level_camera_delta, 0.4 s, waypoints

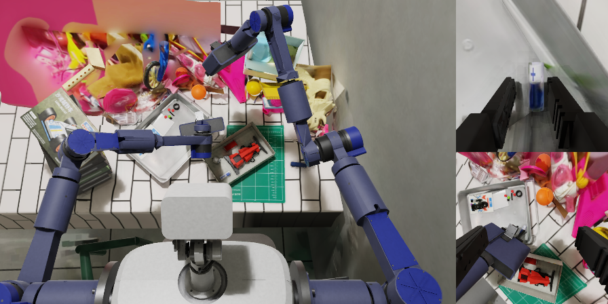R -31 1008 584, -37 92 9, 72 22 66, 66. L -94 1277 487, -8 93 36, 98 0 21, 22. Camera 1317, 0 96 29, 100 0 0

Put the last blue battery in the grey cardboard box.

R500500500500500500501 L505518499500500499497
